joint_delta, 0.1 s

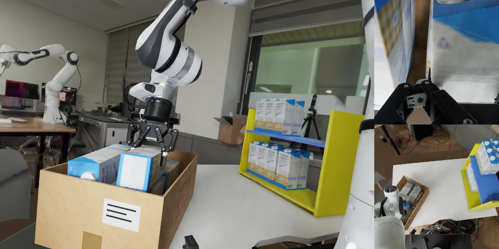R joints 29 12 6 -131 23 128 -141, 346 322 210, -36 14 -92, -37 -93 0, 66. Camera -176 382 359, 96 -29 -7, -28 -95 12

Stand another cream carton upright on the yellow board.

R498405489515450421558461
